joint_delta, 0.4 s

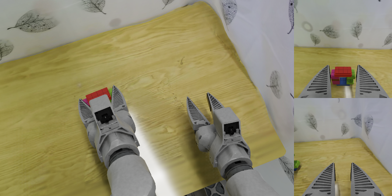R joints -109 3 -23 -147 -4 -50 -24, 443 -139 122, 84 -9 -53, -10 -100 0, 48. L joints 84 -5 20 -144 -24 73 49, 516 119 166, 81 9 -58, 11 -99 0, 81. Camera 234 78 831, 34 -11 -93, -30 -95 0

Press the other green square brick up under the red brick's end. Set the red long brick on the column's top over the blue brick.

R500500500500500500500501 L573482553396539545522501
